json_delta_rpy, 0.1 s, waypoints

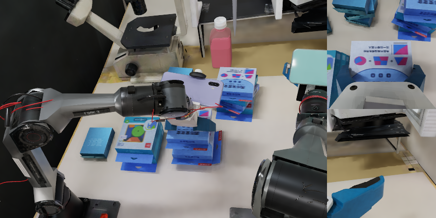R 370 -379 166, 93 -24 -29, -25 -97 1, 128. L 239 -43 94, 50 -1 -87, -3 -100 -1, 117. Camera -256 -188 761, 62 26 -74, 16 -97 -21

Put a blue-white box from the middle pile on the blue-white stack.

{"right": {"position": {"x": -0.2, "y": -0.3, "z": -0.3}, "rotation": {"roll": 0.0, "pitch": -0.5, "yaw": 0.4}}, "left": {"position": {"x": -7.3, "y": -0.7, "z": -33.1}, "rotation": {"roll": -0.1, "pitch": 0.1, "yaw": 0.5}, "grip": 0.63}}
